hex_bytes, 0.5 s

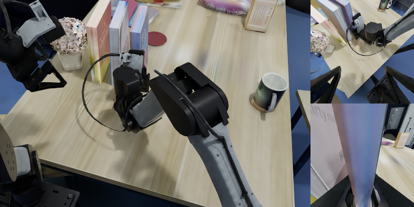R -10 614 705, 14 6 99, 99 -4 -14, 30. L -193 450 488, 53 76 37, 57 0 -82, 98. Camera 696, 6 75 66, 100 -8 0

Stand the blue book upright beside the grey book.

78080C7CE7F97C17D588280080080080080080000B
